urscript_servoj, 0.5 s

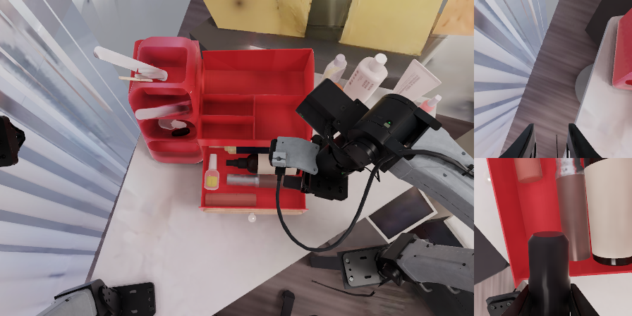R joints 37 80 76 -79 -16 -34, 172 -124 177, -9 27 -96, 94 -29 -17, 25. L joints 11 79 100 -85 5 11, 283 346 303, 46 -1 -89, -3 -100 0, 24. Camera 57 23 798, 28 -4 -96, -14 -99 0
servoj([0.6416, 1.4038, 1.3197, -1.3871, -0.2744, -0.5983]) # right
rq_move(190) # right
servoj([0.1889, 1.3769, 1.7500, -1.4755, 0.0948, 0.1925]) # left
rq_move(193) # left

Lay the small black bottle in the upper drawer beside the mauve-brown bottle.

servoj([0.7297, 1.4942, 1.3513, -1.3473, -0.2994, -0.6028]) # right
rq_move(203) # right
rq_move(195) # left
